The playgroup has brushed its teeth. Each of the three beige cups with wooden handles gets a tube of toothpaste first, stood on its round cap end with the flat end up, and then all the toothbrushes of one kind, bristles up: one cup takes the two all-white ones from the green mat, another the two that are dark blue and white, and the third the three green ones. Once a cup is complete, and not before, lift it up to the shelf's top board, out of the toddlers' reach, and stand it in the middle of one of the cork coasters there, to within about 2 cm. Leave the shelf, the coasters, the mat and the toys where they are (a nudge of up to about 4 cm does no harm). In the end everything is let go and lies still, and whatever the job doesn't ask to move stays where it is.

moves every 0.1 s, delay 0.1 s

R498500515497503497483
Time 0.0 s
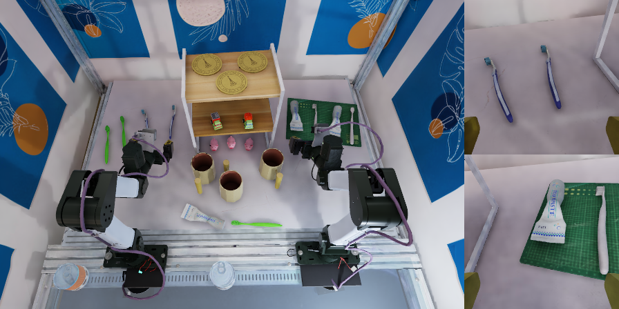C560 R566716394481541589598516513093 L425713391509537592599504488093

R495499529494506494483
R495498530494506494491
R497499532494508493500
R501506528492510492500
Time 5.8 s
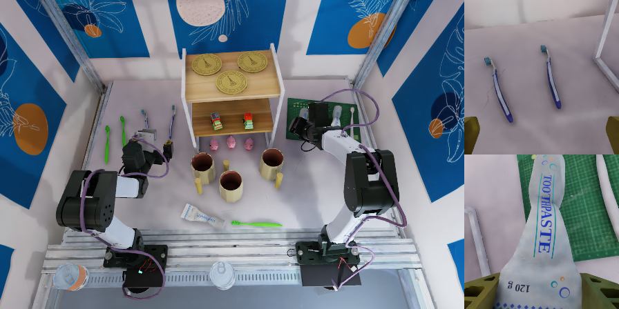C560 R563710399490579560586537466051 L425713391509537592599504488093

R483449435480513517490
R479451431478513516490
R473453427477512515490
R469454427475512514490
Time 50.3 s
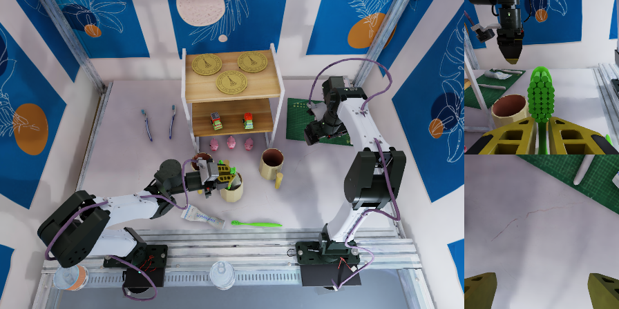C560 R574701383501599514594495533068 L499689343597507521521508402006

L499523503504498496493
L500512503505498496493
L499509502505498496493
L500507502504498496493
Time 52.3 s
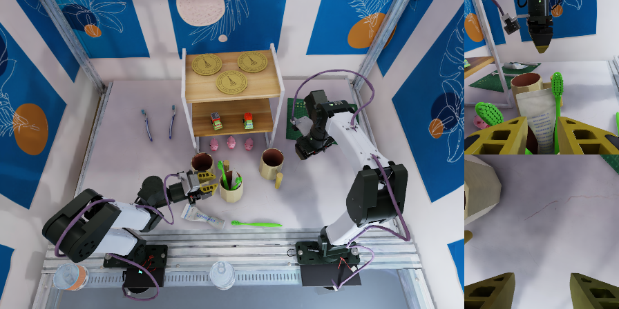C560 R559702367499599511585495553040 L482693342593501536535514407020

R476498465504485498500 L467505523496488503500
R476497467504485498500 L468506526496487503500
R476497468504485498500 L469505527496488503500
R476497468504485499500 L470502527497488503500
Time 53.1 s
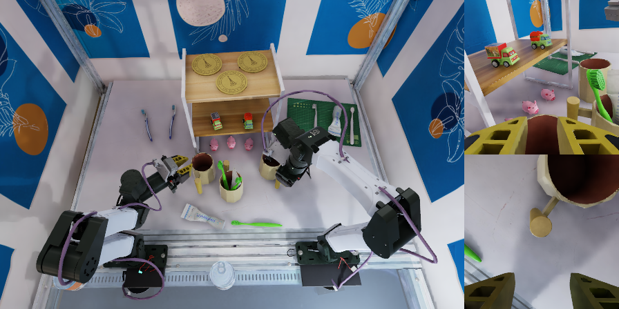C560 R540701346495599514559492580040 L460693360576504565564513424020

R482497467499488497500 L468492534501488503500
R484497465498488496500 L468494533500488503500
R483499465497488495500 L466493535500487503500
R482500466497489495500 L466491535501487504500
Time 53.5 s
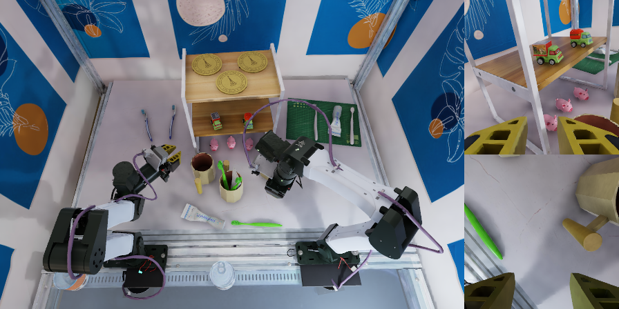C560 R531701336494599511543493590040 L450691370566505575574515434020

R481500468497489495500 L464491535501486504500
R479506471497489494500 L463492535500485504500
R476510473497490493500 L461492536500485503500
R475513474497490493500 L460492536500485503500
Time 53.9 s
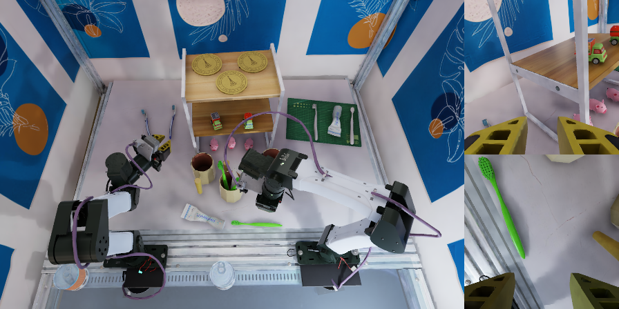C560 R523703325497600506527495596040 L440689379555505583581517445020

R474519479498491494500 L462492533500485503500
R474523483499492495500 L465492530500487503500
R473525488499493497500 L469492526500488503500
R479518493500496499500 L475494520499491503500
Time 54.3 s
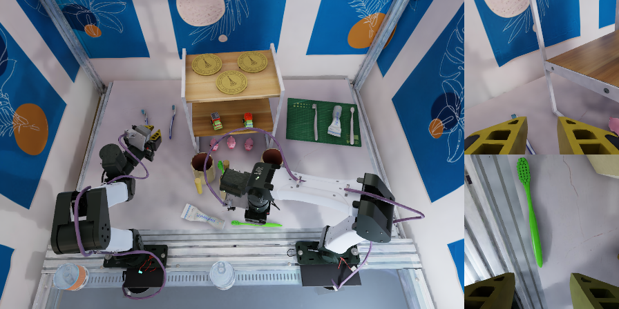C560 R515711318505600502515497599040 L431687387544506589588519455020

R482517497500497500500 L479496516499492503500
R484516499499497501500 L482496515499493502500
R485518499499496500500 L482496515500494502500
R487517498498495499500 L483496514500494502500
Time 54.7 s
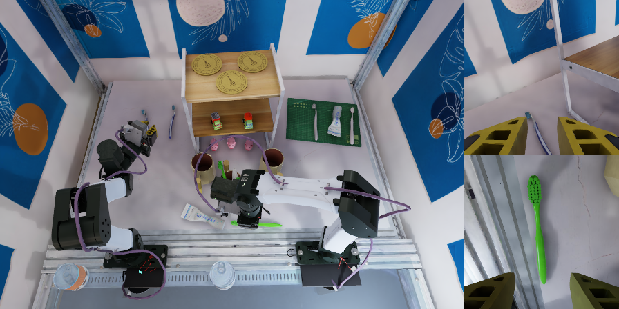C560 R511717318506600502512497599040 L428687390540507592590519460020

R489513498499495499500 L484495512500495502500
R491511498498495500500 L488494509500496502500
R492509498498496500500 L489494508500497502500
R493508499498496500500 L490495507500497502500
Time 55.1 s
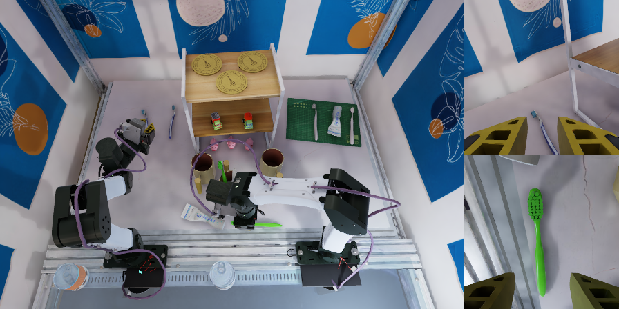C560 R509721318508600502509498600040 L426687392538507592590519462020

R493509498498496500500 L491495507500497502500
R493509498498496500500 L491495507
R494507498498496500500 L492494506
R495505498498497500500 L493495505
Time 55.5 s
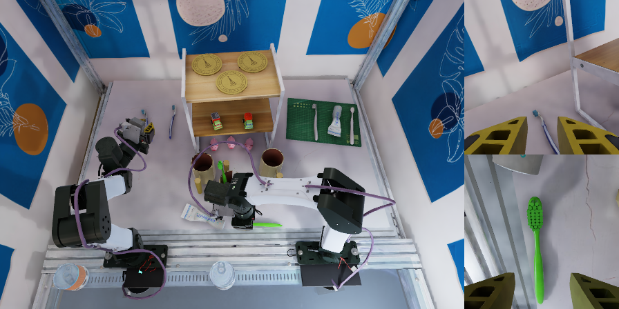C560 R508724318508600501507498600040 L425686393536507593591520463020

R497503497498497500500 L496498503
R497501497498498501500 L498500501
R497501497
R498501497
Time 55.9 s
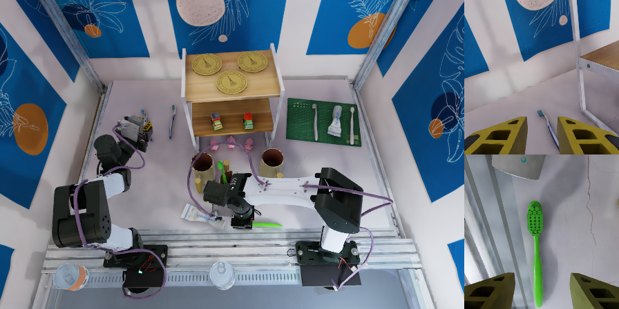C560 R507724318508600501506499600040 L424686393535508593591521464020

R499501498
R499501498
hold
hold
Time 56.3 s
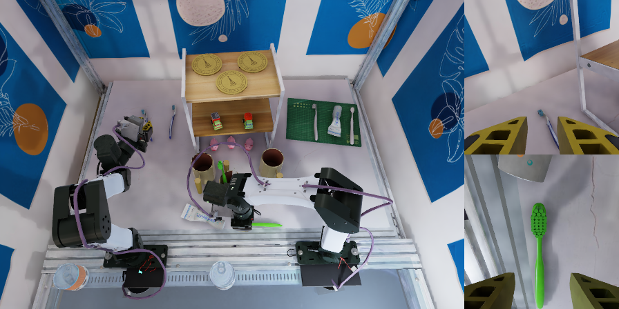C560 R507724318508600500505500600040 L424686393535508593591521464020

hold
hold
R501514500
R503529500
R505528500
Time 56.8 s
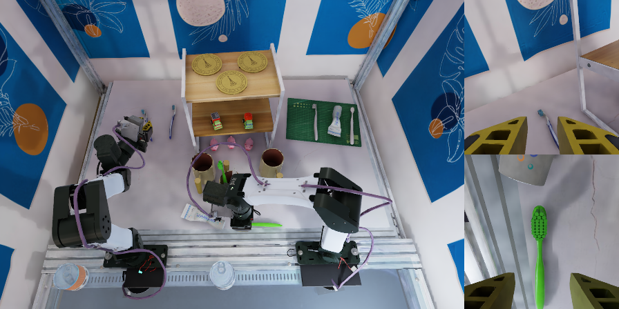C560 R506727318506600500505500600040 L424686393535508593591521464020

R507528499
R503522501
R503521501
R505521500
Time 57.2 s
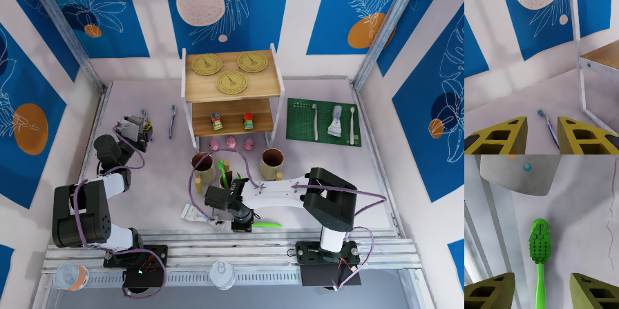C560 R507734317507600500504500600040 L424686393535508593591521464020

R505519500
R505517500
R505515500500500499493
R506513500500500498493
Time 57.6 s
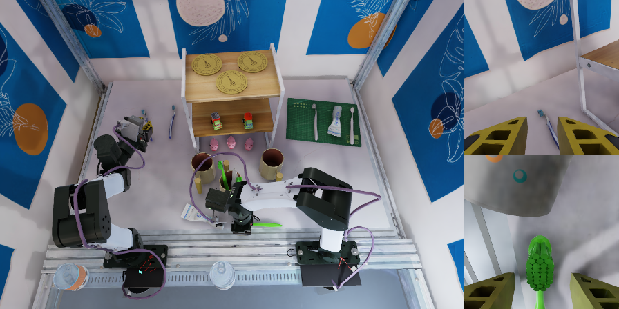C560 R507738318507600500504499600037 L424686393535508593591521464020

R506511499499500498490
R507511498499500498493
R507511499499501498495
R508511500
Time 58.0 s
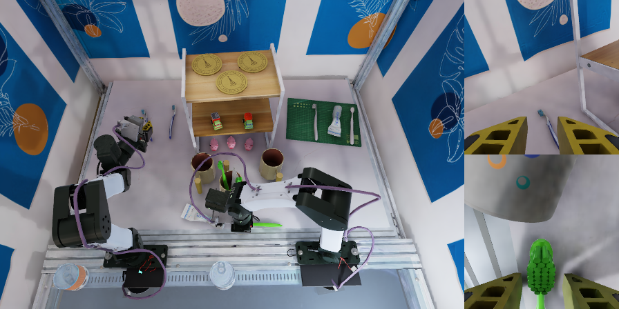C560 R507738317506600499504500600028 L424686393535508593591521464020

R508511500
R508511501
R508511501500501497473
R508511500500501497473
R509511500500501497491
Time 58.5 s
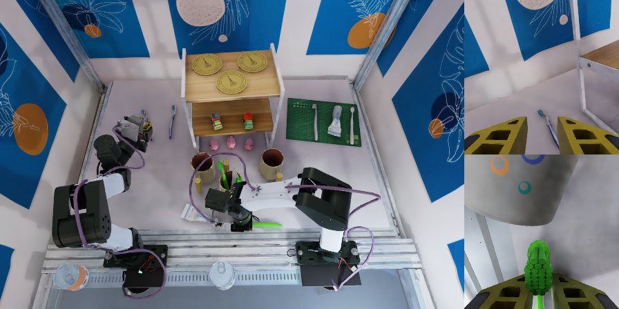C560 R506738317506600499504500600011 L424686393535508593591521464020

R509512501500501497491
R509511501500501497491
R509497500500501497491
R510483500500501497491
R507477500506505501491
R505471500511509506491
R501468502516512510491
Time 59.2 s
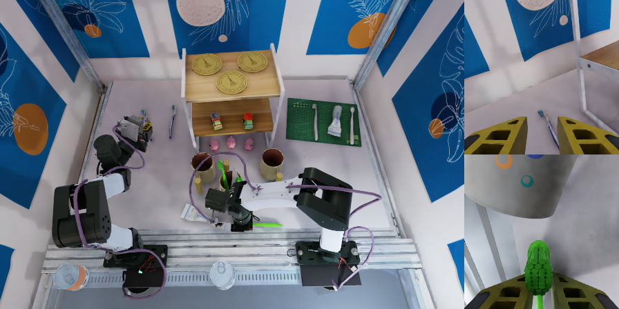C560 R506735317504600501505499600011 L424686393535508593591521464020

R501469505519515511491
R497473511520517512491
R492474516522519514491
R486471520522519516491
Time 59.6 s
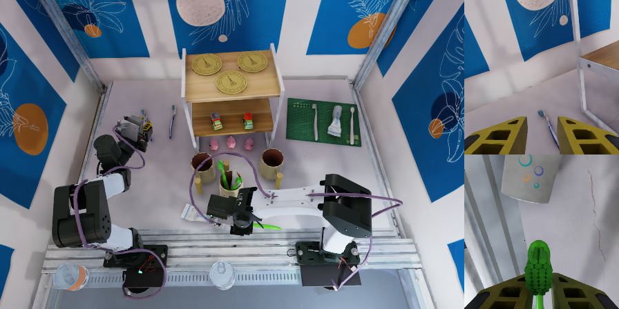C560 R504727316495599516515485598011 L424686393535508593591521464020

R482468522523520517491
R479464524522520518491
R475459526522520520491
R470452528522520523491
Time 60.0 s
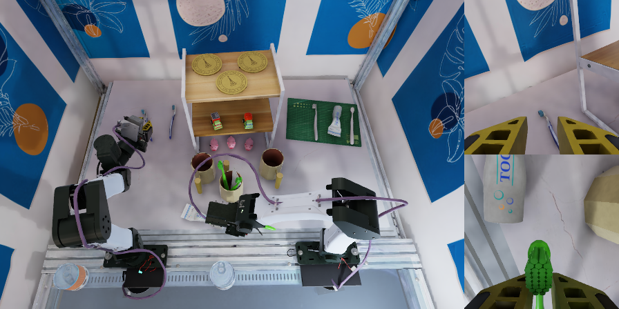C560 R499722319488593534530471591011 L424686393535508593591521464020

R469449528522521525491
R471447528521521526491
R473447527520521526491
R475446527519522526491
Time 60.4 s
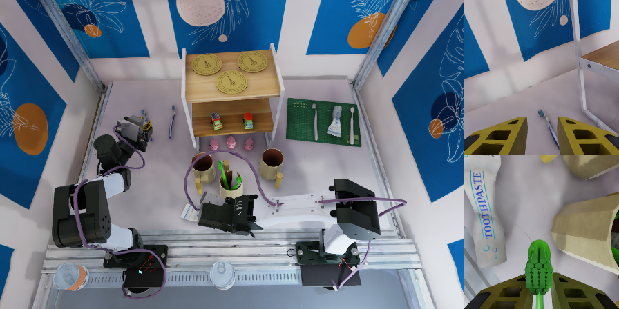C560 R491712324478584550548464580011 L424686393535508593591521464020

R477445527518522527491
R481446526517521527491
R484448526516521527491
R488447525516521527491
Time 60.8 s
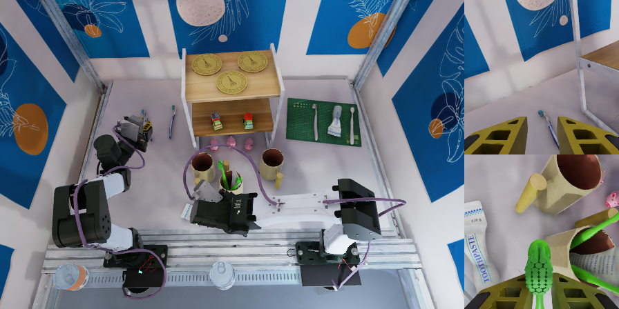C560 R485701330472572564566466567011 L424686393535508593591521464020

R489444525516521528491
R493442525517521529491
R497441526517521529491
R502440526518522528491
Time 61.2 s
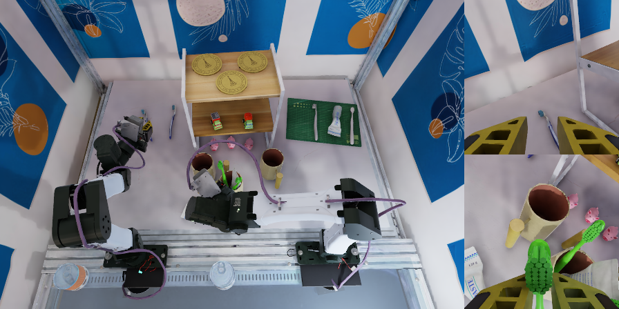C560 R481691335471559575580472553011 L424686393535508593591521464020

R505437526519523528491
R510437527520524528491
R515439527520524527491
R521444527520525525491
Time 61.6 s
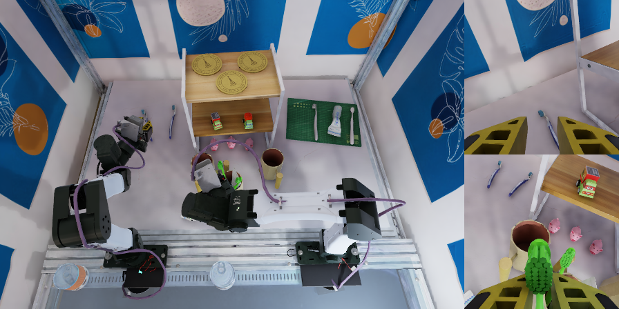C560 R481681340475543587591480536011 L424686393535508593591521464020

R524446526520526524491
R524453523517523522491
R522460519515520519491
R521468515512517516491
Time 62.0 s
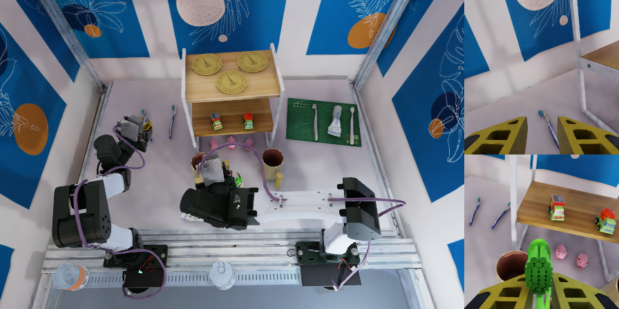C560 R485673346485528595598488519011 L424686393535508593591521464020

R520472513511515515491
R518474512510514514491
R516477510509512512490
R514480507507510511490
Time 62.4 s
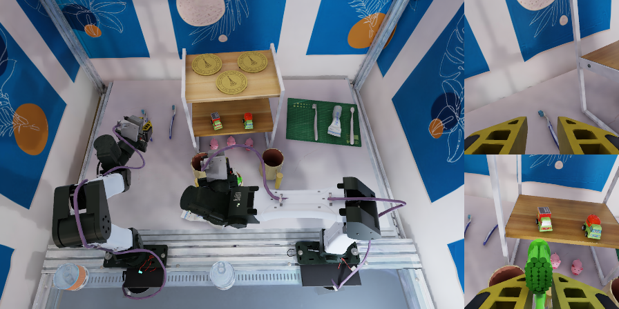C560 R487671347490523597599492512011 L424686393535508593591521464020

R512481506506508509491
R511482506506507509490
R511482506506507508491
R510484505505506507490
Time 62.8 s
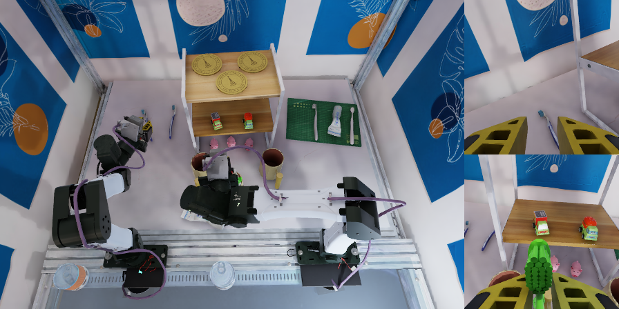C560 R487669348492521597599496509011 L424686393535508593591521464020

R509487503504505505490
R506490501502503504490
R504492500501501503490
R502495500
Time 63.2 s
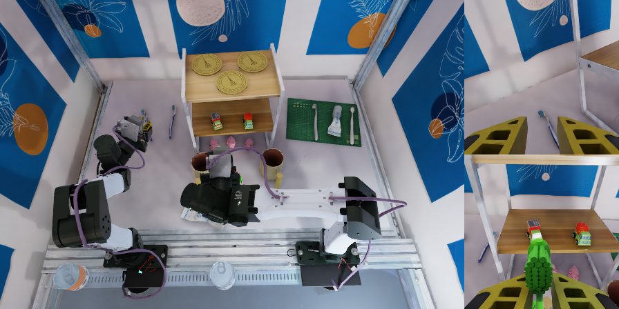C560 R489667349496517598600500505011 L424686393535508593591521464020

R501498500
hold
R499502500
R498502500
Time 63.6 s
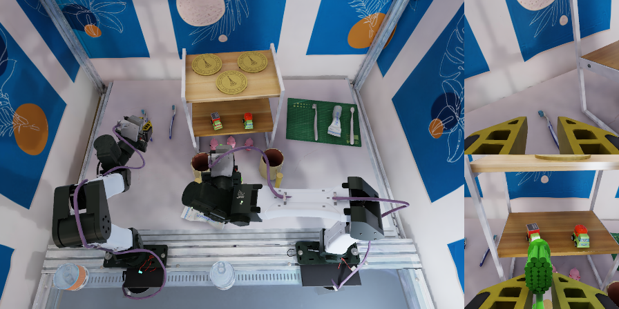C560 R490665349495517598600501504011 L424686393535508593591521464020

R498502500
R499502500
R499502500
R499502500
R498502500
R499502500
R499502500
R499502500
R498502500
R498502500
R499502500
